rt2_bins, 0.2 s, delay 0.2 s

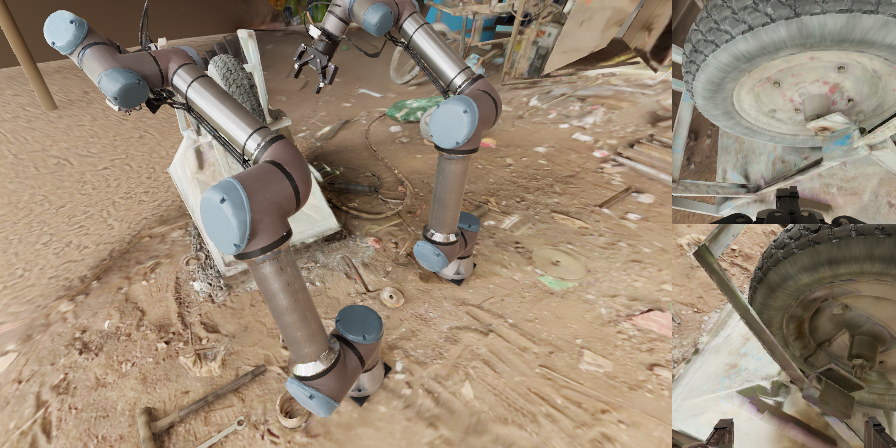R 542 -80 611, 32 40 -86, 92 10 39, 88. L 702 296 627, 45 -68 -58, -67 18 -72, 1. Camera -299 685 874, 55 -59 -59, -74 -68 -1

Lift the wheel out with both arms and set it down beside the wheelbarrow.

0 136 145 115 129 129 125 0 123 107 118 132 141 127 254
